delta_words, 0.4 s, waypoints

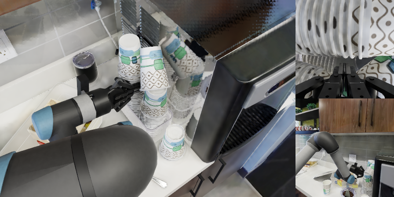R -32 676 497, 81 21 55, 14 -98 16, 1. Camera 895, 0 83 56, 100 0 0

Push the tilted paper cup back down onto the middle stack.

R right 18 up 1 away 13 tipaway 0 close 1
